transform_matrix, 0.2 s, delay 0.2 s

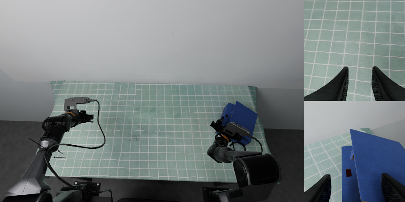R 336 -380 121, 80 -49 -34, -52 -85 0, 60. L 326 336 184, 58 12 -81, 11 -99 -6, 29. Camera -7 -4 911, 50 1 -87, 3 -100 0
right matrix: 0.295 -0.519 0.802 0.336 -0.178 -0.855 -0.488 -0.380 0.939 0.001 -0.345 0.121; gripper: 0.060
left matrix: 0.808 0.114 0.579 0.326 0.057 -0.992 0.116 0.336 0.587 -0.061 -0.807 0.184; gripper: 0.029

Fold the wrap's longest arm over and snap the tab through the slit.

right matrix: 0.307 -0.513 0.802 0.336 -0.184 -0.859 -0.478 -0.378 0.934 -0.001 -0.358 0.118
left matrix: 0.807 0.114 0.579 0.326 0.058 -0.992 0.115 0.336 0.588 -0.059 -0.807 0.184; gripper: 0.030
